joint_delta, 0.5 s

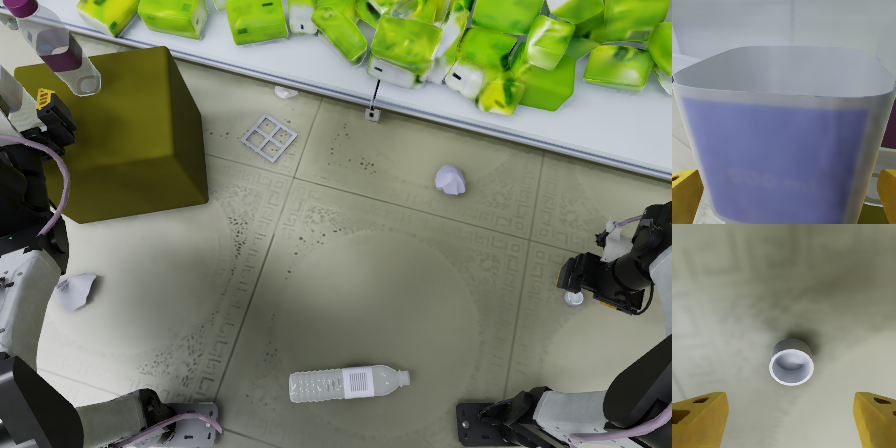R joints -33 93 58 -56 0 -10, 224 -453 57, -1 1 -100, -39 -92 -1, 63. L joints 21 86 55 29 0 0, 453 482 306, 94 35 -3, 35 -94 0, 89. Camera 58 -1 893, 34 0 -94, 0 -100 0

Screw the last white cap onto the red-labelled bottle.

R497535450583500494501 L497278488237570507501
